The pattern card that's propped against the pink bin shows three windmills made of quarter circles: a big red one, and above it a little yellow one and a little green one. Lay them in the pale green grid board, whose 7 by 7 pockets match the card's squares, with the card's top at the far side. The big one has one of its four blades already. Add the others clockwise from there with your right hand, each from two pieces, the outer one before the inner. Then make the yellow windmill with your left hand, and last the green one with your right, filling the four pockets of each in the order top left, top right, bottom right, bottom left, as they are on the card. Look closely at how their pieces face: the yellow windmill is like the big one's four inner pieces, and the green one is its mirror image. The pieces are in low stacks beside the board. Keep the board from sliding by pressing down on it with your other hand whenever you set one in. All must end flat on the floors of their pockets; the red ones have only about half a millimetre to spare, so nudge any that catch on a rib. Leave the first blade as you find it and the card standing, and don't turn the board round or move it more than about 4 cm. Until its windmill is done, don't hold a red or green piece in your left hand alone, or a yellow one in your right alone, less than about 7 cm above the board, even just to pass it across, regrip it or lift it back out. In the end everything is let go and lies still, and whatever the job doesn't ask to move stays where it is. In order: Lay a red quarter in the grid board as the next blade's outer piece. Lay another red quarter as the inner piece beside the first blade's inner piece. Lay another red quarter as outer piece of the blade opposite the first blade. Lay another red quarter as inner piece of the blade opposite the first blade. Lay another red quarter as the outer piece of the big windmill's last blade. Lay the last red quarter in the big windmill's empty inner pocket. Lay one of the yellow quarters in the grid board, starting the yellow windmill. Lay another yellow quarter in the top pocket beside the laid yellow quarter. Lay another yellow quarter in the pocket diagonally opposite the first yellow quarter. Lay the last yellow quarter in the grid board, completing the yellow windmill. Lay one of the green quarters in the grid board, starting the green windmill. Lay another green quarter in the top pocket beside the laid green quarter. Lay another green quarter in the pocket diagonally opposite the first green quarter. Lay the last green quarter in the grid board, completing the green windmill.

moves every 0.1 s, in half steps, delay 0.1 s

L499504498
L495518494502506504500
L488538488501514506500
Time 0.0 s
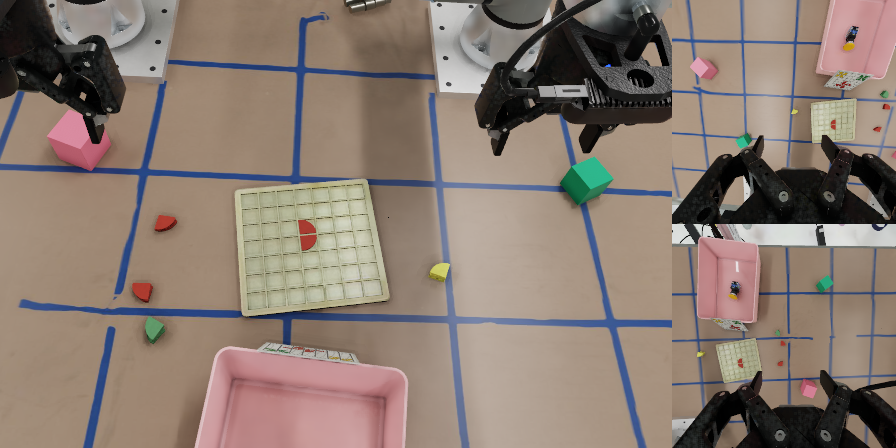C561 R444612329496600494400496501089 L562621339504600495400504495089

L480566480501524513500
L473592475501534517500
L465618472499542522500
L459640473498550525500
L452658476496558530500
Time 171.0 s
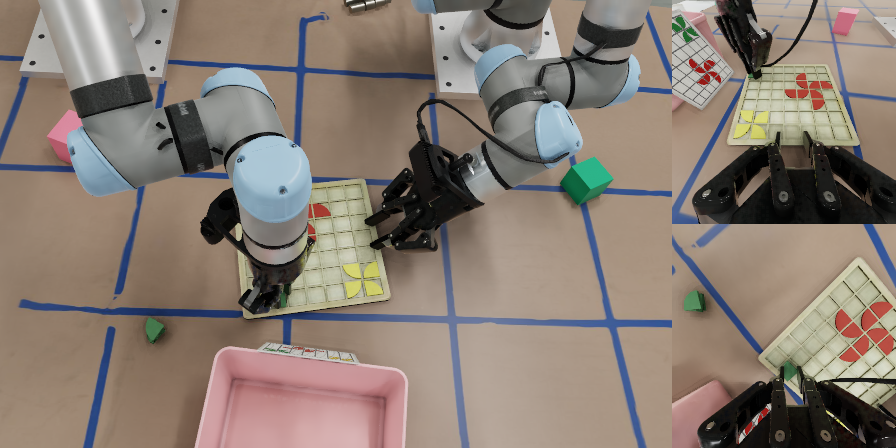C561 R495702331500600500558500581023 L529702358430571488483500599039

hold
R500502500500500500514
R500500500500500500509
R500500500500500500509
R500500500500500500509
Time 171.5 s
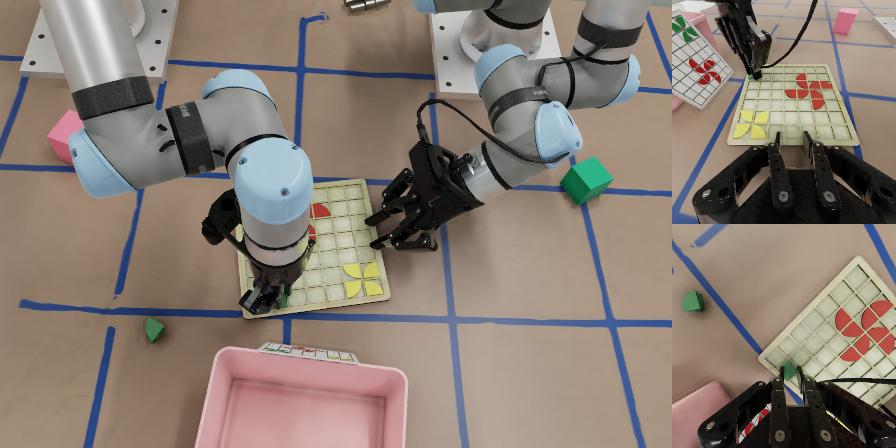C561 R495702331500600500558500581023 L529702358430571488483500599039

R506500508500500500509
R511500515
R511500515
R508500512
R504500509
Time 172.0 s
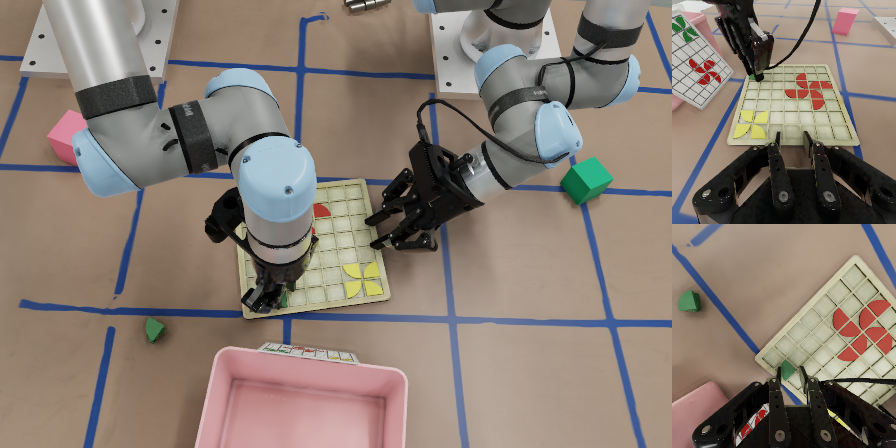C561 R496703332500600501558500581032 L529702358430571488483500599039

R502498504
hold
hold
hold
R499494498500500500507
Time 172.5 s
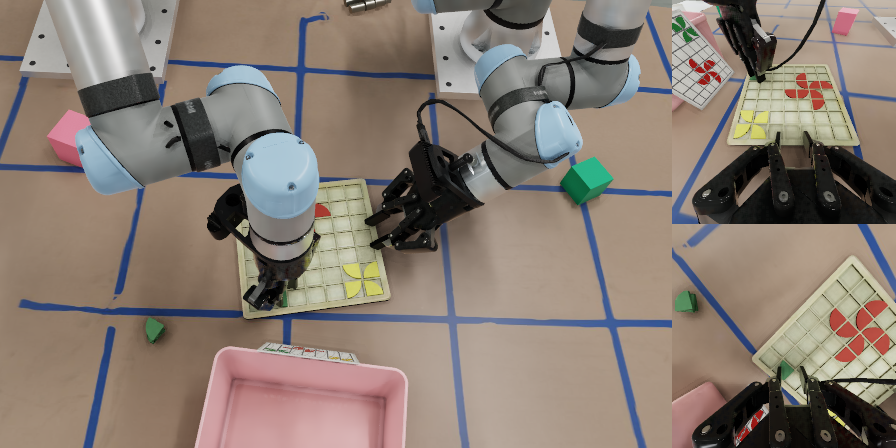C561 R496703333500600500558500581032 L529702358430571488483500599039

R499490498500500500507
R499478498500500500507
R500466500500500500507
R499452498
R501440497
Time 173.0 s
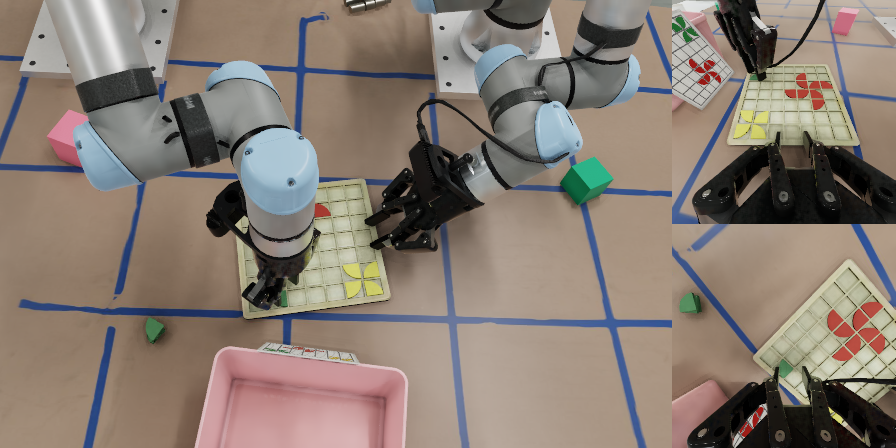C561 R496700333500600500558500581039 L529702358430571488483500599039

R501450497
R501464497
R501478497
R499490498
R499496498
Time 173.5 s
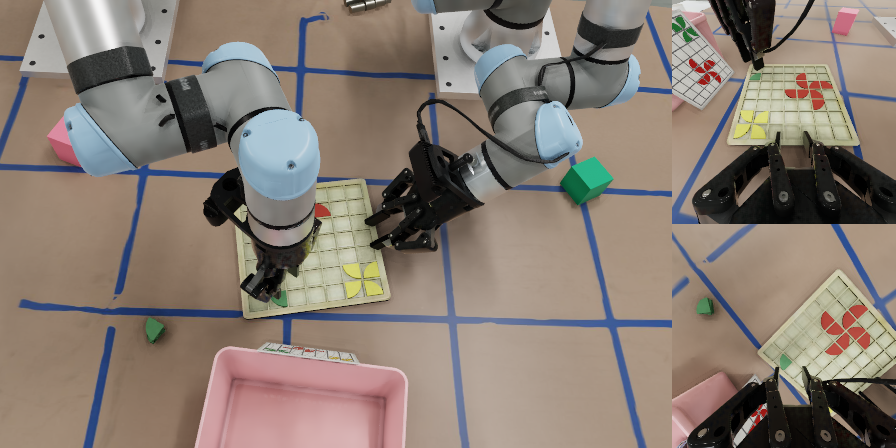C561 R496694333500600500558500581039 L529702358430571488483500599039

hold
hold
hold
hold
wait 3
R501504502
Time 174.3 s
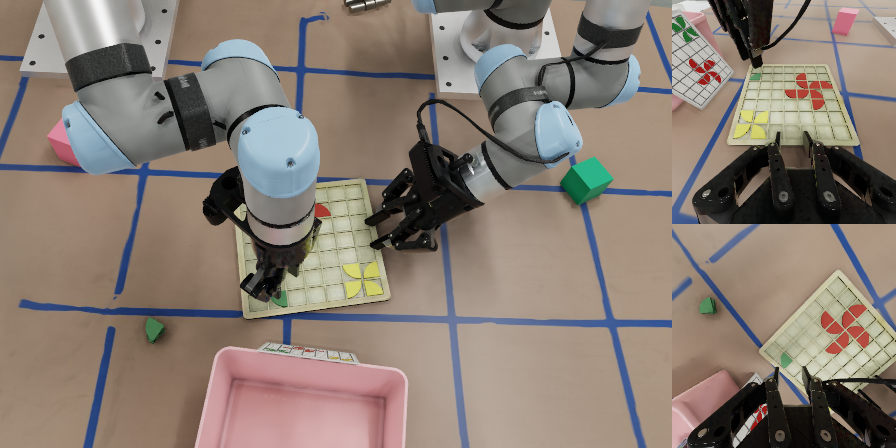C561 R496693333500600500558500581039 L529702358430571488483500599039

R499504503
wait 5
R476502487500510500500
R412510456500538500500
R330522426500574500500
R257530404498604501500
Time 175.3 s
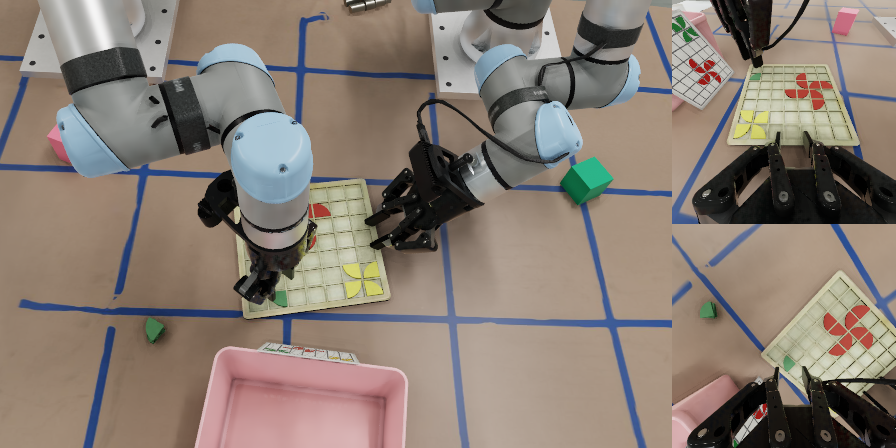C561 R490695330500600501565500576039 L529702358430571488483500599039

R290524420498590501500
R279522429498592501500
R316516447497576499500
R365510465497556499500
R413504478497536499500
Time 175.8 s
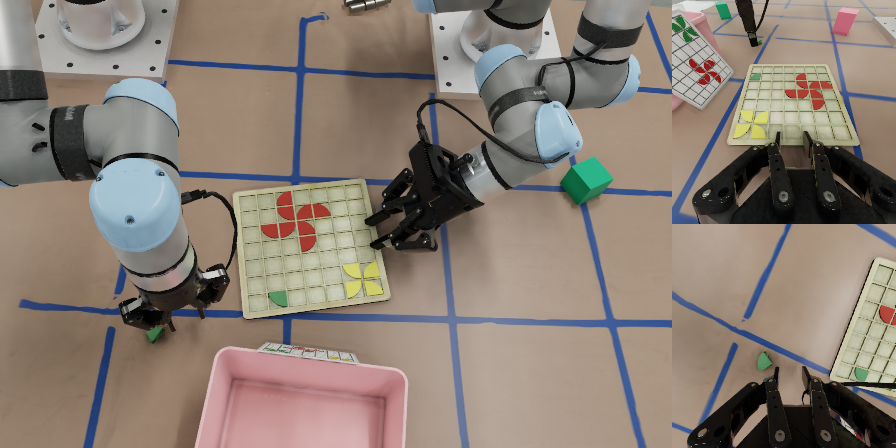C561 R458699319500600501592500538039 L529702358430571488483500599039

R453500488500520500500
R477498493500510500500
R489496496
R495496498
R498496496
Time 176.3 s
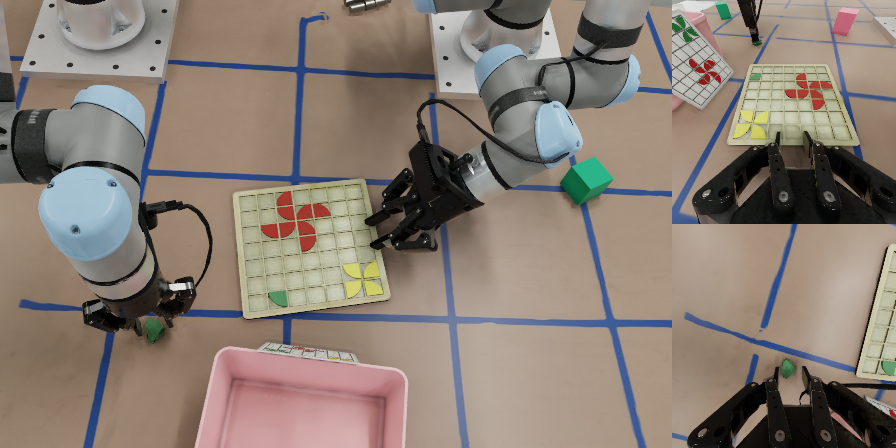C561 R452700318500600501595500530039 L529702358430571488483500599039

R501496497
R501496497
hold
hold
hold
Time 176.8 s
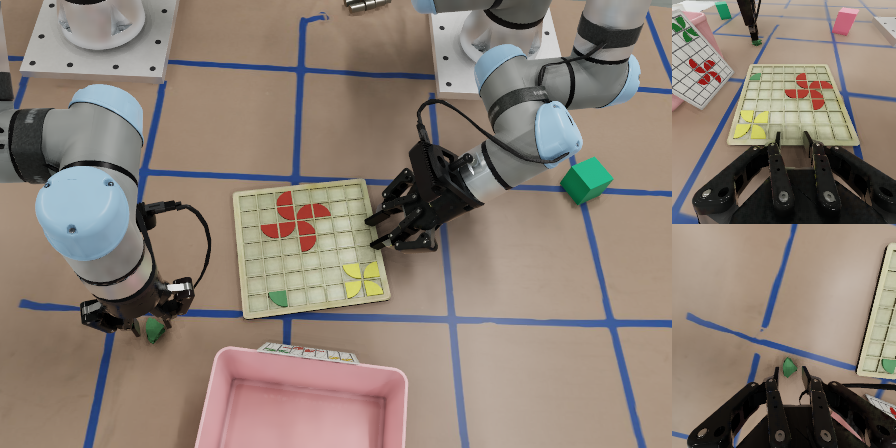C561 R452699318500600500596500530039 L529702358430571488483500599039

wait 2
R501506502
R501516502
R501522502
R499522503
R500520504
R499514503
R499510503
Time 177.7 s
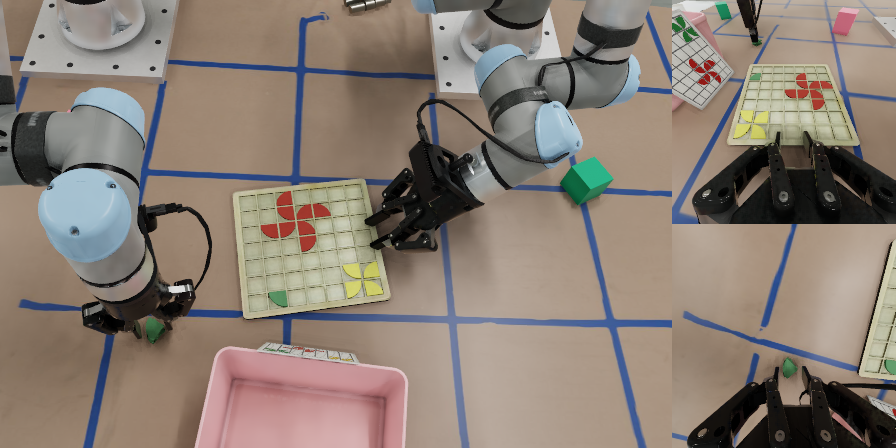C561 R452701317500600500595500530039 L529702358430571488483500599039

R499508503
R499504503
hold
hold
hold
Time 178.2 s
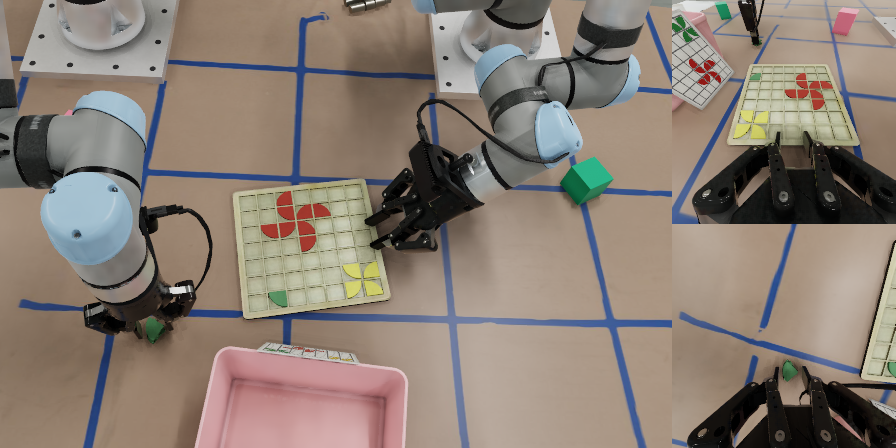C561 R452702318500600500595500530039 L529702358430571488483500599039

hold
R499498498500498500462
R499498498500498500462
R499498498500498500462
hold
R501498497498500501470
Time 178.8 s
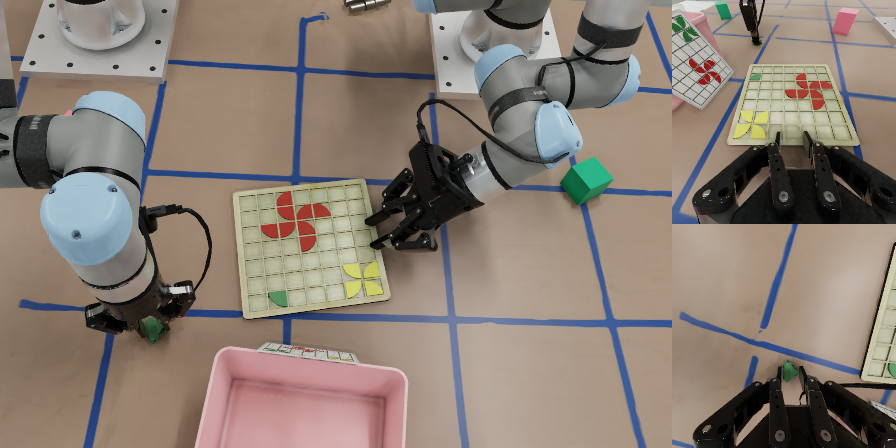C561 R452702318500600501595500531023 L529702358430571488483500599039

R501498497498500501477
R502494499498500501477
R502488499500500500477
R501476502
R501464502
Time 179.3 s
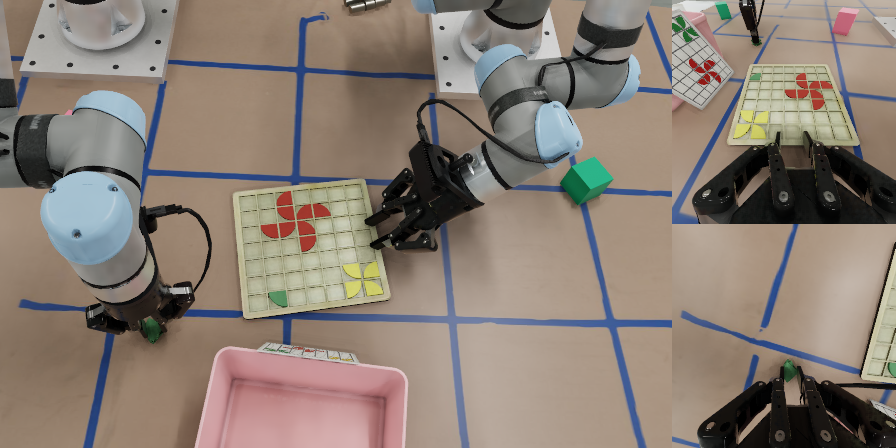C561 R452701318499600500595500531023 L529702358430571488483500599039

R500450500
R500440500
R500450500
R500464500
R500478500
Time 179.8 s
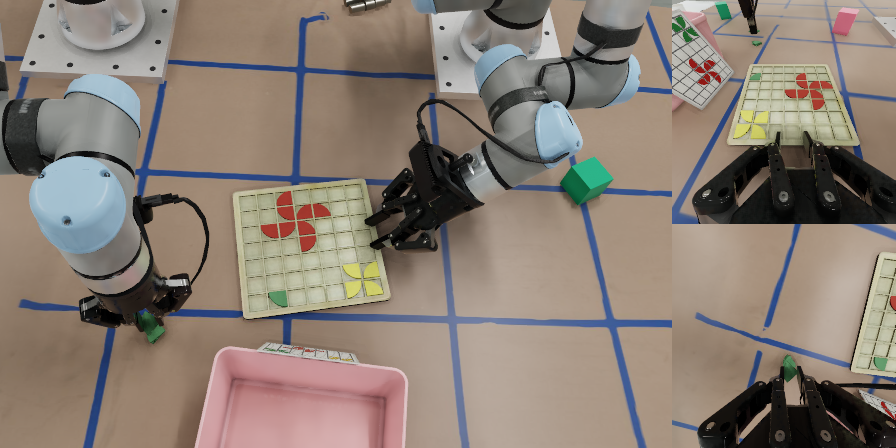C561 R452694318499600501595500531023 L529702358430571488483500599039

R501490502
R501496502
hold
hold
hold
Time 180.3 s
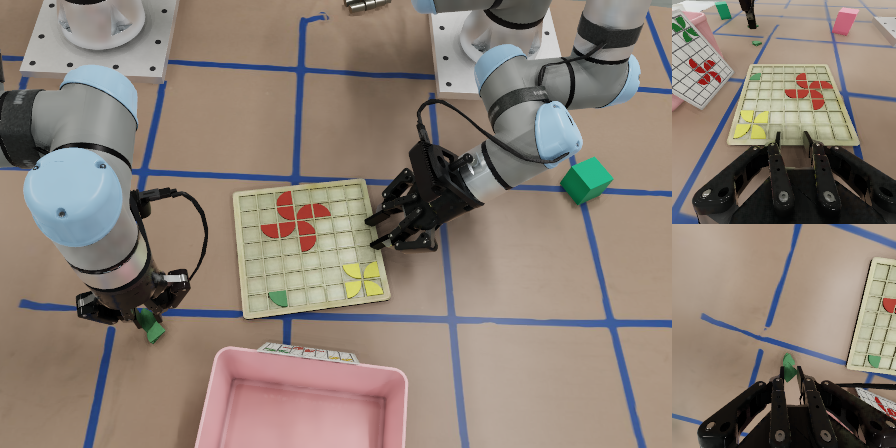C561 R452692318500600500595500531023 L529702358430571488483500599039

R500504500
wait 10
R503500501500502500490
R510502502500508500490
R521504503498516501490
R536508506498526501490
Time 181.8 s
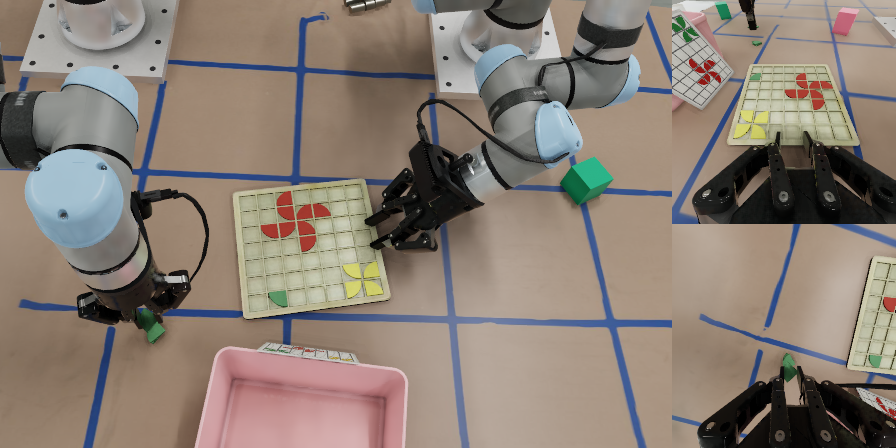C561 R453693318500600501596500529023 L529702358430571488483500599039

R550510508498536501490
R563514513500546500490
R575518516500554500490
R583518519499560498490
R591520522499566498490
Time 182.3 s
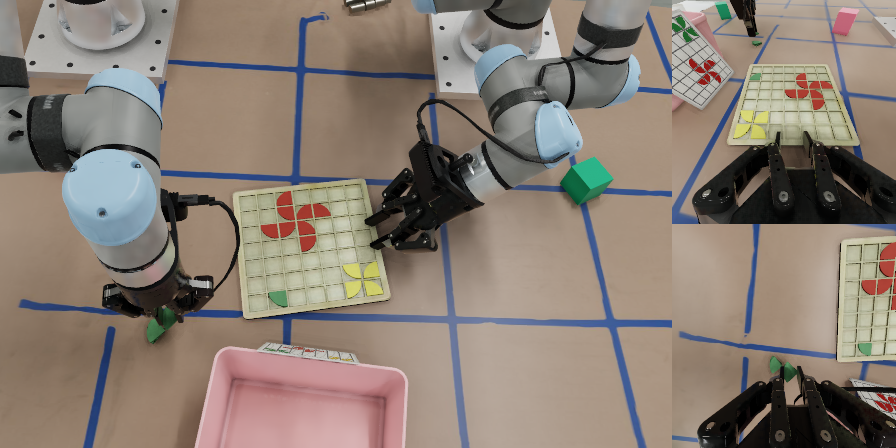C561 R461695320499600501600501507023 L529702358430571488483500599039

R595520525499568498490
R598522528500570500490
R596522529500570500490
R593520530498568501490
R588520528498564501490
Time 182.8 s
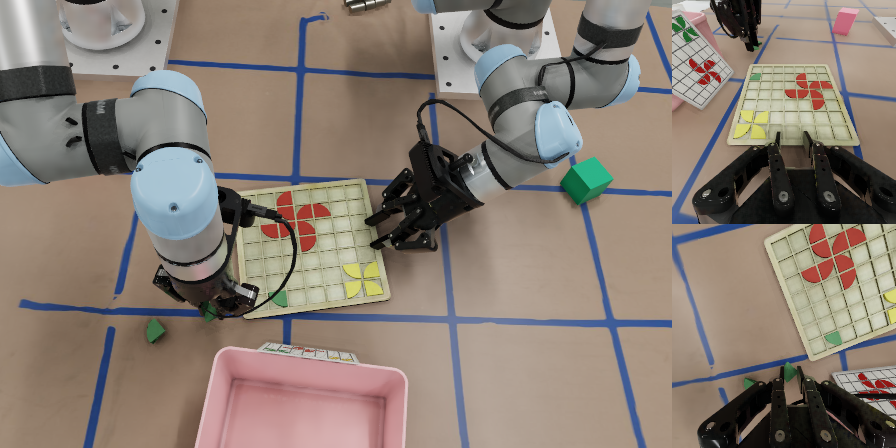C561 R475699324500600501596501471023 L529702358430571488483500599039

R579518528498558501490
R569514526500552500490
R556512521500542500490
R541508517500530500490
R526504510500520500490
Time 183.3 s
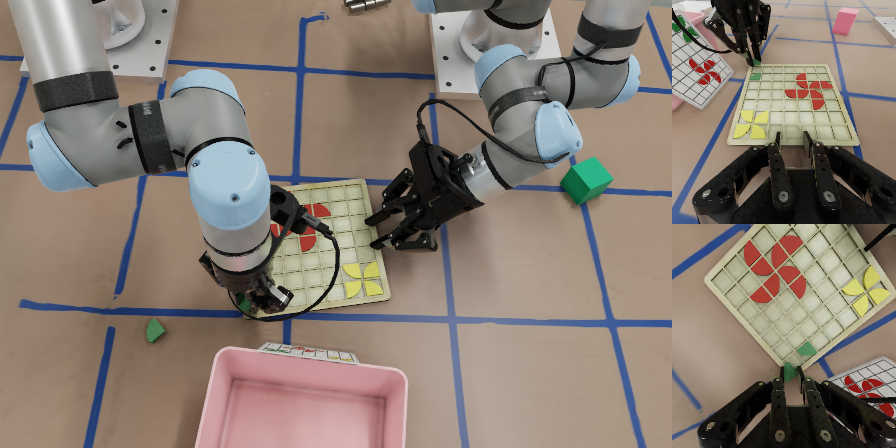C561 R486701328499600501584501446023 L529702358430571488483500599039

R517502503499510498490
R509500500
R506500499
hold
hold
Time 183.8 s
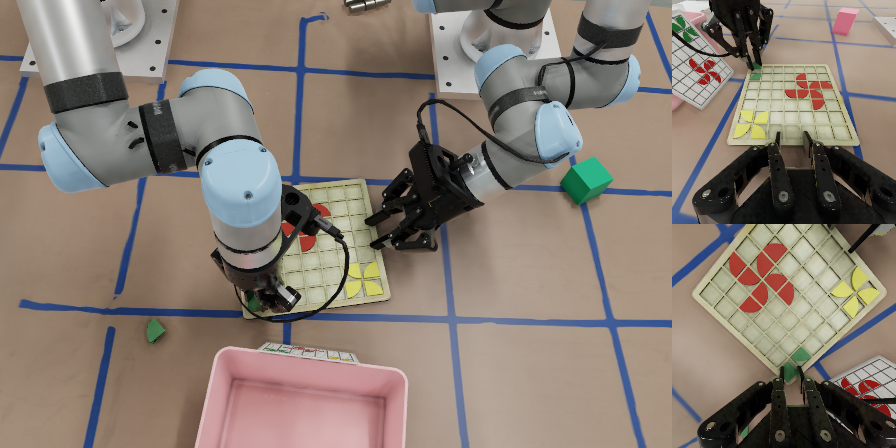C561 R488701329500600501582500443023 L529702358430571488483500599039

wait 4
R498504501
R498508501
R498508501
R500506500
R499504498
hold
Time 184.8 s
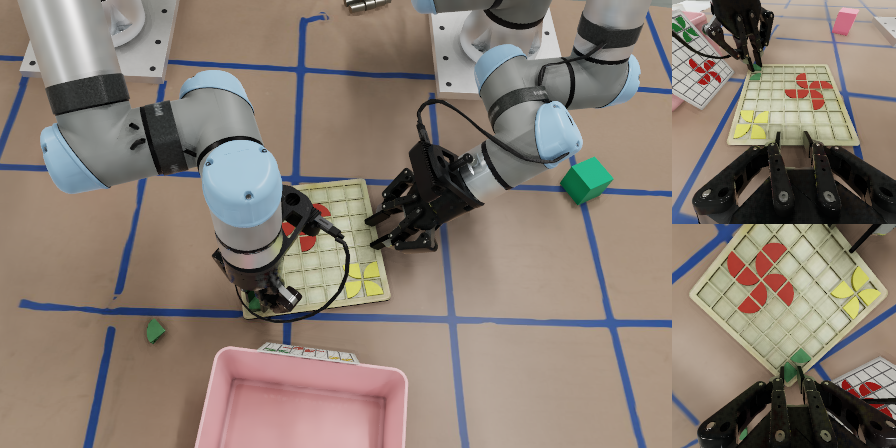C561 R488702329500600500582500443023 L529702358430571488483500599039

R499502498501500502514
R499500498500500500509
R499500498500500500509
R499498498500500500509
R506500495500500500509
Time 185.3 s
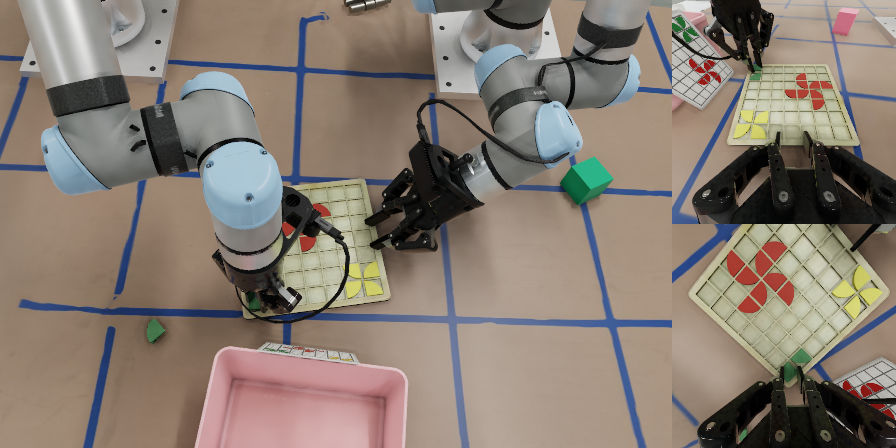C561 R488703329500600501582500443036 L529702358430571488483500599039

R513500490
R513500490
R512500492
R507500497
R504500498
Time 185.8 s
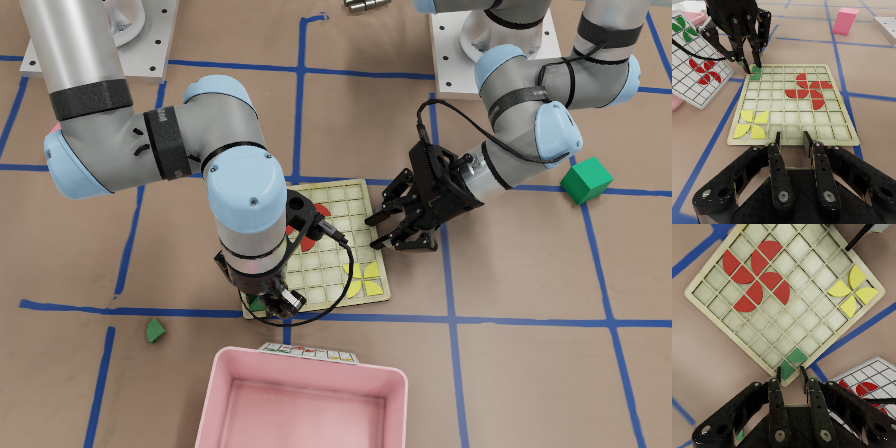C561 R489703328500600501582500443032 L529702358430571488483500599039

hold
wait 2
R501496502500500500507
R501490502500500500507
R500478500500500500507
R500464500498500501507
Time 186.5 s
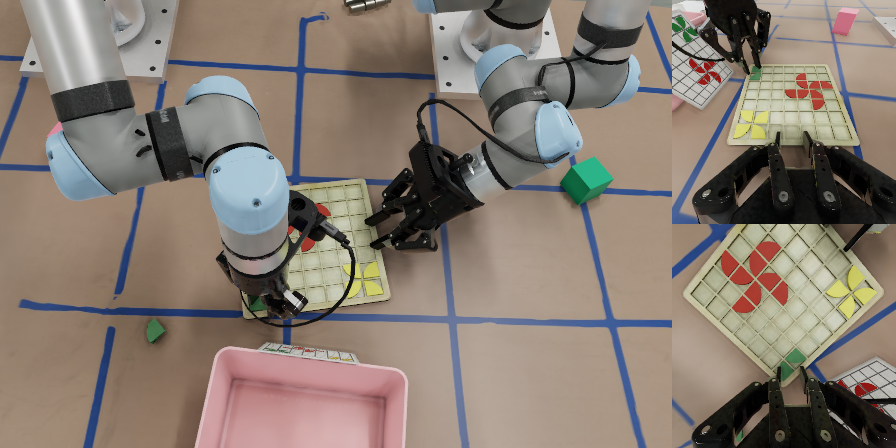C561 R490703328500600501582501443036 L529702358430571488483500599039

R499446498
R499436498
R499446498
R499460498
R500474500
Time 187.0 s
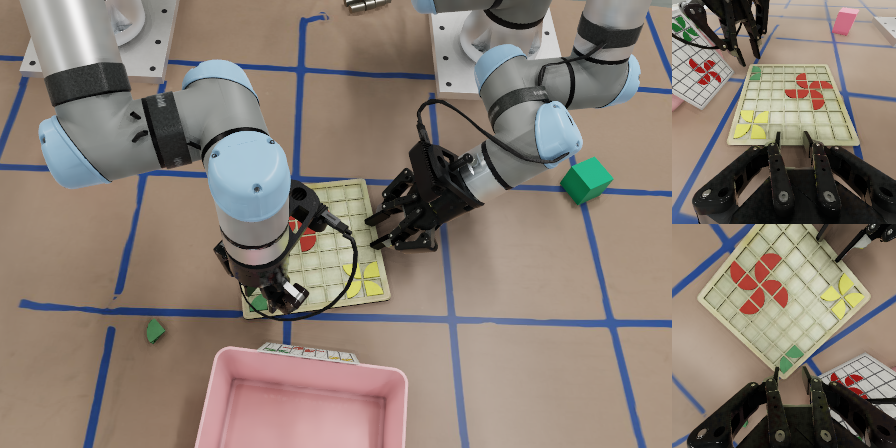C561 R490696328499600501582501443040 L529702358430571488483500599039

R500484500
R502490499
R502496499
hold
hold
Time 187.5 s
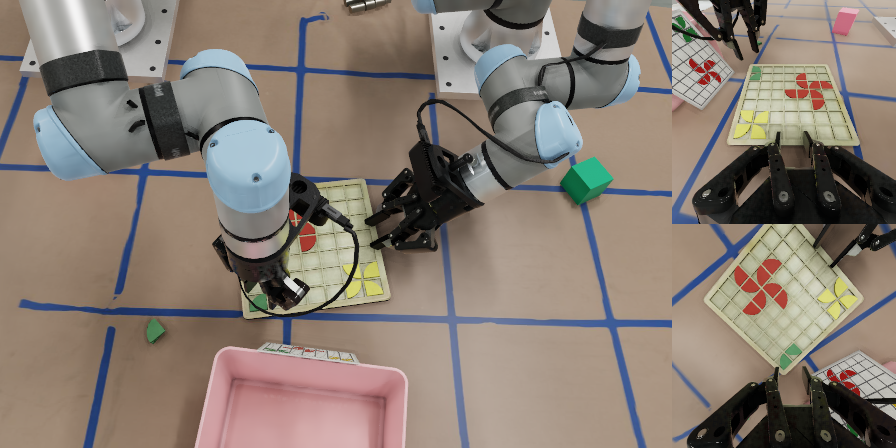C561 R490693328500600500582500443040 L529702358430571488483500599039

R500504500
R500504500
R500504500
R498504501
R498504501
R498504501
R498504501
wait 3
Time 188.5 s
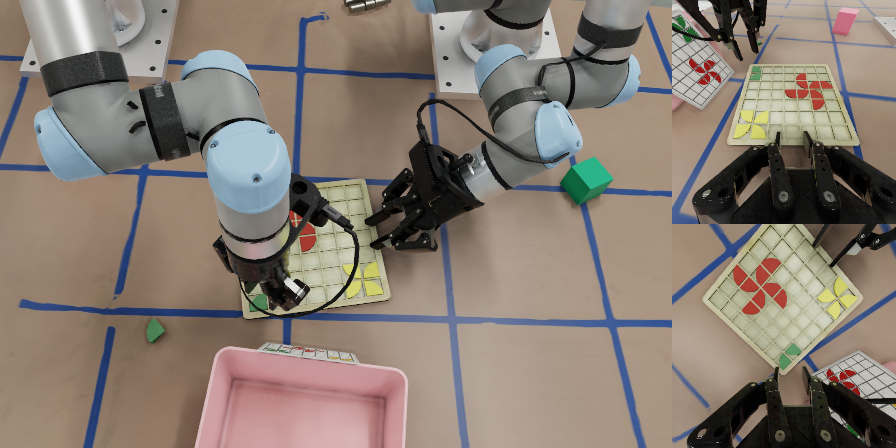C561 R490694328500600500582500443040 L529702358430571488483500599039

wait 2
R497500499500498500500
R491502495500492500500
R479504492500484500500
R466506487500474500500
R450510481500464500500
R436512476500454500500
R426512472500446500500
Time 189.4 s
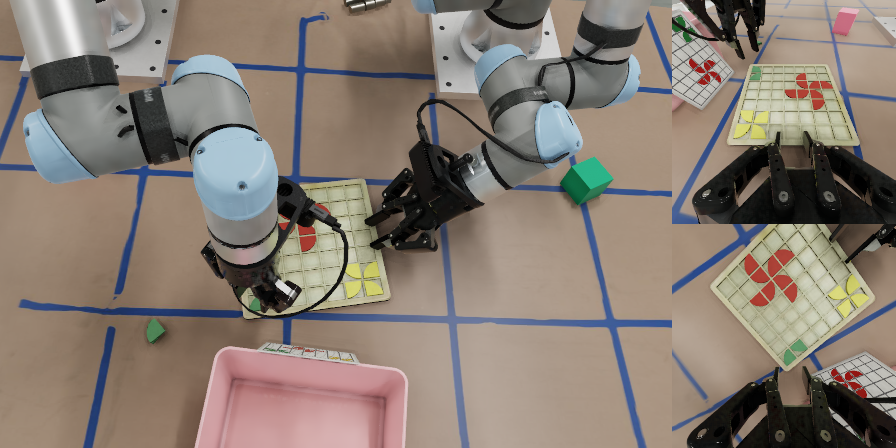C561 R485695326499600500588501453040 L529702358430571488483500599039

R416514470500440500500
R409514469500436500500
R403514470499432498500
R402514472499430498500
R401514475499430498500
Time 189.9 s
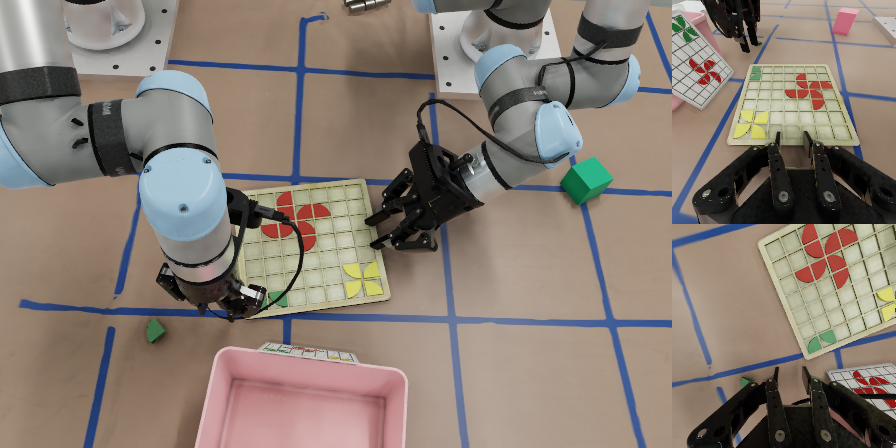C561 R471698322499600501599501484040 L529702358430571488483500599039

R404512478497432499500
R409510480498436501500
R417508483498442501500
R427506485498450501500
R440504490500460500500
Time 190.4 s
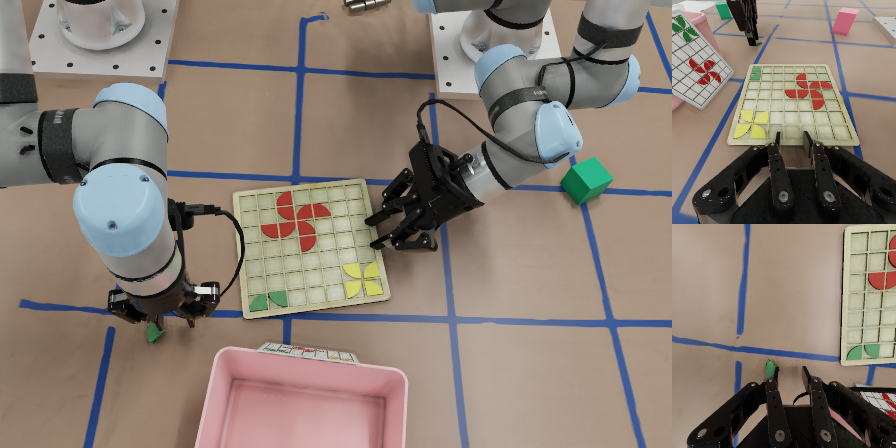C561 R458700319500600501598500518040 L529702358430571488483500599039

R456502491500470500500
R473500495499480498500
R485498496497488499500
R492498497
R497496497
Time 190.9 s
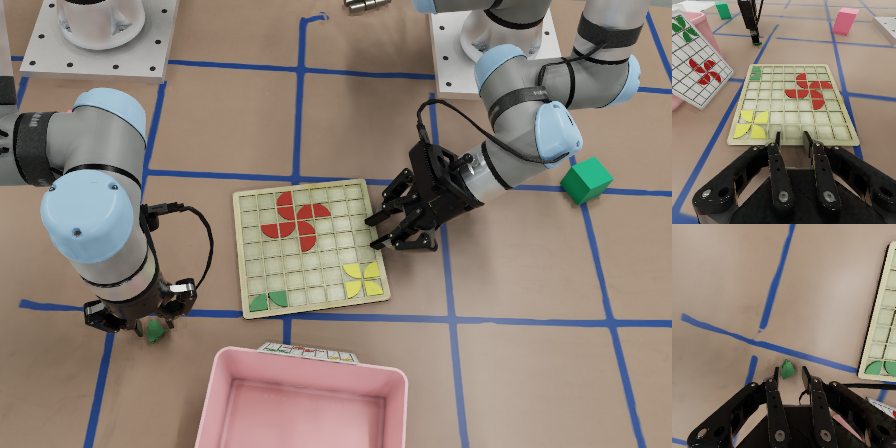C561 R452701318500600501595500530040 L529702358430571488483500599039

R498496496
R501496497
R501496497
hold
hold
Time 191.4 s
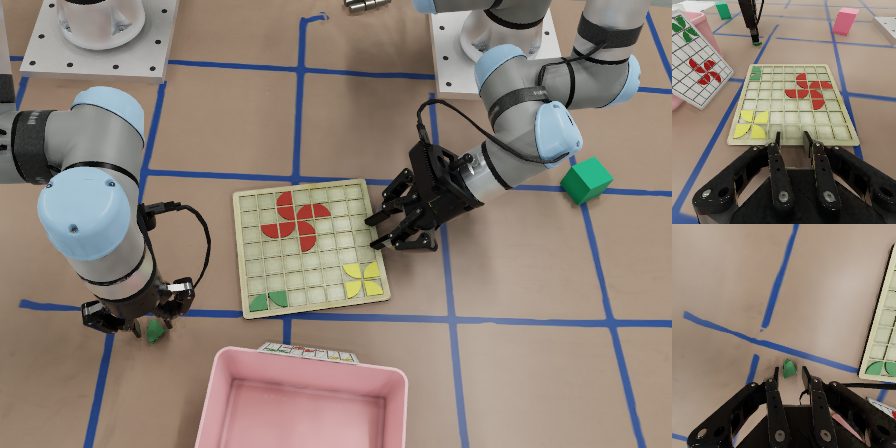C561 R452700318500600500595500531040 L529702358430571488483500599039

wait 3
R500502500502506499500
R502506499502520499500
R501510497500536500500
R503516497500550500500
R501520497501556502500
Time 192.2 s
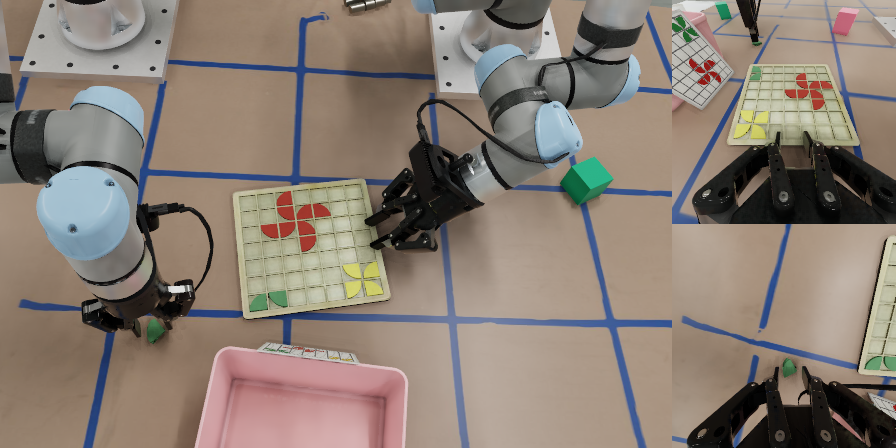C561 R452701317500600500598500521040 L529702358430571488483500599039

R501518497501550502500
R502514499501536502500
R501510497500522500500
R499508498500512500500
R500506500
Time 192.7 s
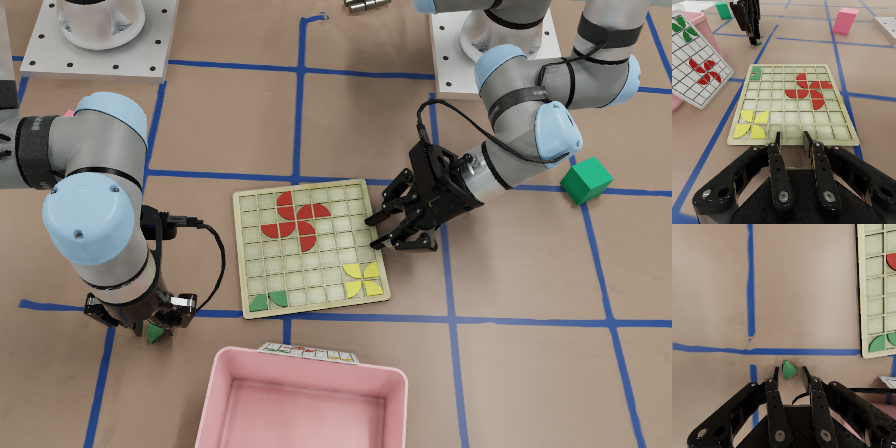C561 R453702317499600500600501501040 L529702358430571488483500599039

R500506500
R500504500
hold
hold
hold
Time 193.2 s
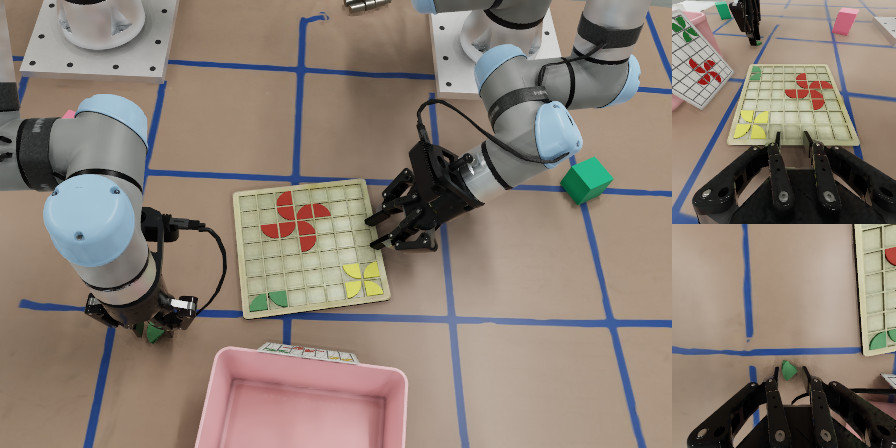C561 R453703317500600500600500499040 L529702358430571488483500599039

hold
hold
R500498500500498500461
R500498500500500500461
R500498500500500500461
hold
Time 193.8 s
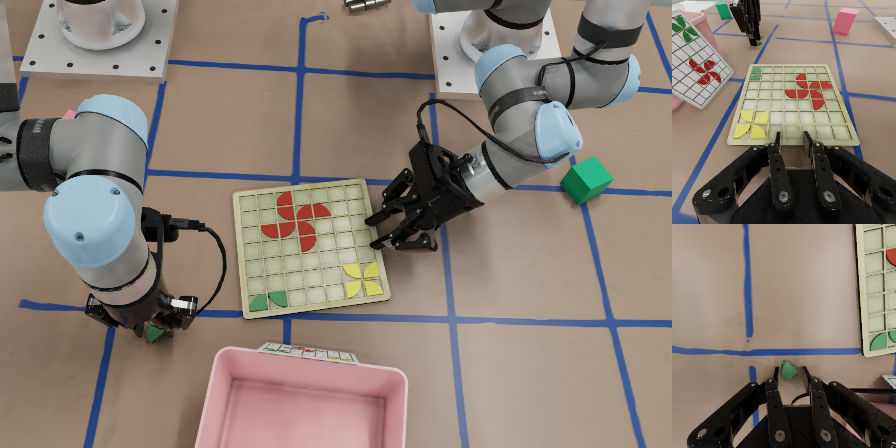C561 R453703317500600500600500500031 L529702358430571488483500599039

R500500500500500500470
R500500500500500500477
R500494500500500500477
R500490500500500500477
R500476500
R499464498
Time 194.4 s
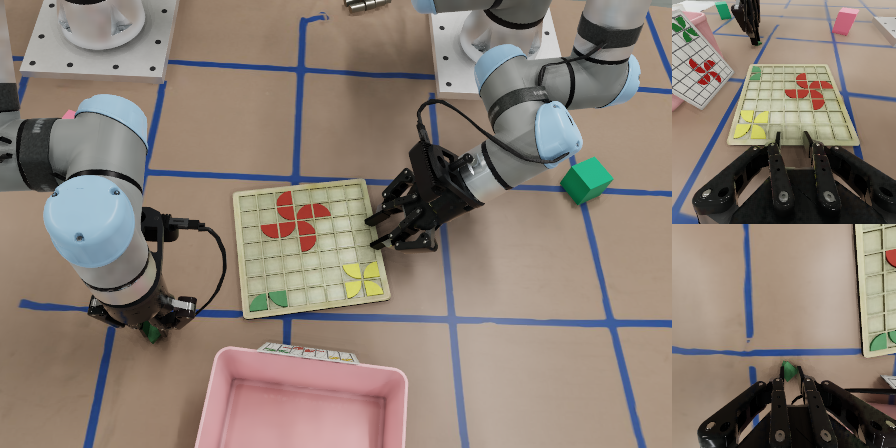C561 R453702317500600500600500500023 L529702358430571488483500599039

R499450498
R499440498
R500450500
R500464500
R500478500
